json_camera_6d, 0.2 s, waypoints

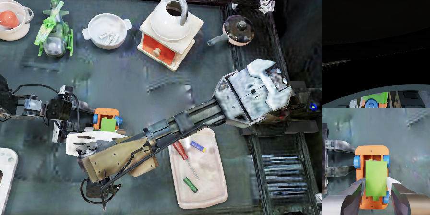R -135 64 618, -13 -14 98, 99 10 14, 34. L -188 34 709, 83 18 53, 8 -98 20, 22. Camera 713, 17 -34 -92
{"right": {"position": [-0.135, 0.064, 0.618], "rotation": [0.118, -0.985, -0.124, 0.985, 0.100, 0.140], "gripper": 0.034}, "left": {"position": [-0.188, 0.034, 0.709], "rotation": [-0.553, 0.128, 0.823, 0.076, -0.976, 0.203], "gripper": 0.022}}

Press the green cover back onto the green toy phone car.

{"right": {"position": [-0.137, 0.056, 0.620], "rotation": [0.111, -0.993, -0.035, 0.986, 0.106, 0.132], "gripper": 0.022}, "left": {"position": [-0.188, 0.034, 0.709], "rotation": [-0.551, 0.127, 0.825, 0.077, -0.976, 0.203], "gripper": 0.000}}
